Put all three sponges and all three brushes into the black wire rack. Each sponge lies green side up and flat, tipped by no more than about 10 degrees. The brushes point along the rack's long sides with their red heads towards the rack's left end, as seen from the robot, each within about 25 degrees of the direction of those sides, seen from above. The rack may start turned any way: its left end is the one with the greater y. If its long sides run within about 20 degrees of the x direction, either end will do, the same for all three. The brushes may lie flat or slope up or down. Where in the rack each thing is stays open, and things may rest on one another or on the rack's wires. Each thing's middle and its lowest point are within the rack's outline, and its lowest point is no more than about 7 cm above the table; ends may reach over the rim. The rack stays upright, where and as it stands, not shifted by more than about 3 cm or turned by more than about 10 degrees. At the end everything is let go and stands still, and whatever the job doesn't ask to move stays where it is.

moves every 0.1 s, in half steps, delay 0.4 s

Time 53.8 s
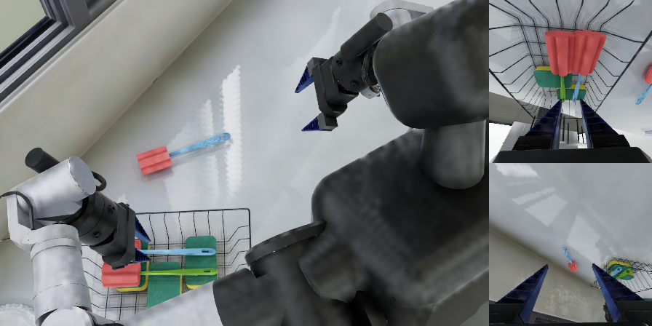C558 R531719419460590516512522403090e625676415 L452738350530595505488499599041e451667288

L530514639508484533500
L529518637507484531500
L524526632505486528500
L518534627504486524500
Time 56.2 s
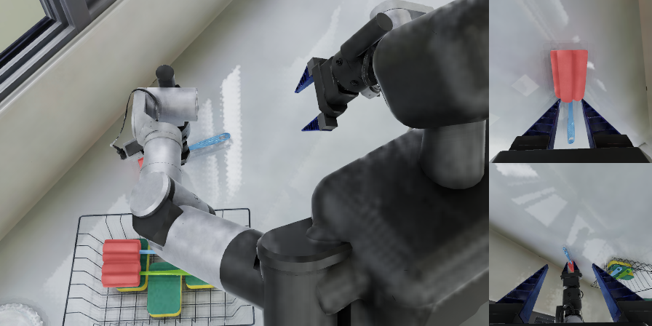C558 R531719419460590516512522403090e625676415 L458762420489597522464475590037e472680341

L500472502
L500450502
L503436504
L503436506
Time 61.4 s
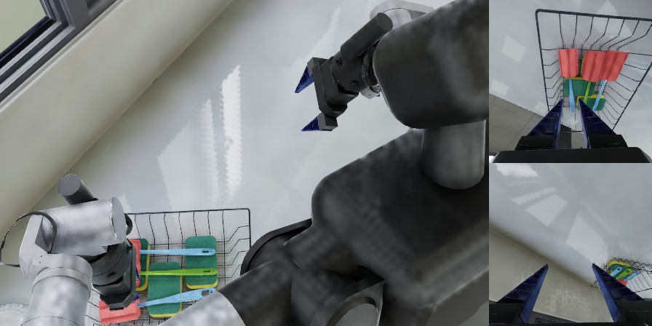C558 R531719419460590516512522403090e625676415 L449733326505600501490499600034e455640266

hold
hold
hold
hold
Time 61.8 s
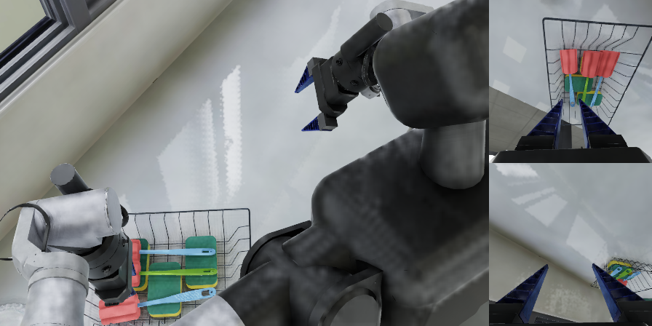C558 R531719419460590516512522403090e625676415 L448727326505600501490499600034e456640264

hold
hold
hold
hold
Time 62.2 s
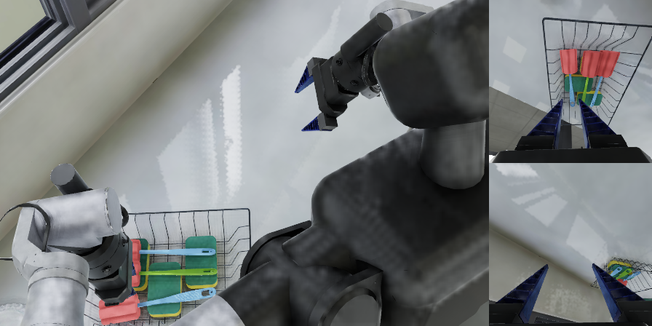C558 R531719419460590516512522403090e625676415 L448727326505600501490499600034e456640264

hold
hold
hold
hold
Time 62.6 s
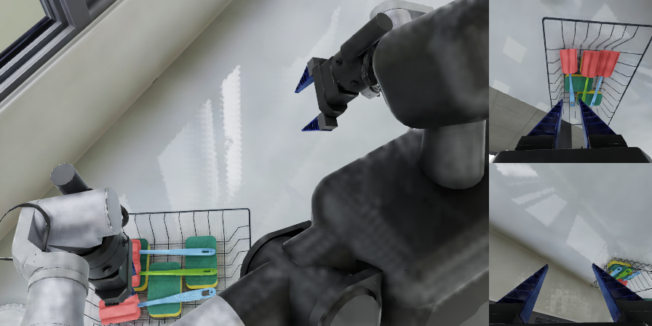C558 R531719419460590516512522403090e625676415 L449727326505600501490499600034e456640264

done
